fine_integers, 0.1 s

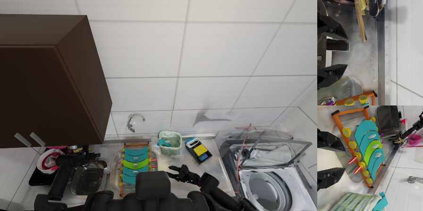R 324 -132 147, 44 75 -50, 87 -50 0, 39. L 451 492 164, 51 0 -86, 1 -100 1, 62. Camera -107 -14 1352, 70 -3 -72, -1 -100 3
32368,-13247,14726,-20410,-11777,-11827,3895,45087,49227,16389,30284,207,8229,6164

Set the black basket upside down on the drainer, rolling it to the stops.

32366,-13246,14732,-20392,-11786,-11829,4018,45430,50978,16168,30336,193,8175,6181
